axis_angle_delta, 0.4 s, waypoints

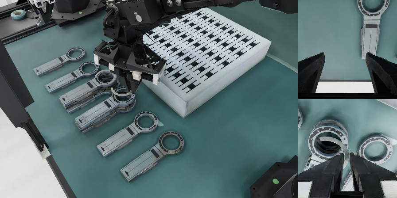R -93 -48 77, 1 0 -100, 43 -90 0, 5. L -154 275 135, 0 0 -100, 0 -100 0, 49. Camera -301 -386 510, 39 51 -77, 79 -62 -1

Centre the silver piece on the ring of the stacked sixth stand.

right position: 0.2 -0.1 0.7; rotation: 0.84 0.54 0.00 0.5; gripper: 0.0
left rotation: 0.46 -0.29 -0.84 0.1; gripper: 5.0
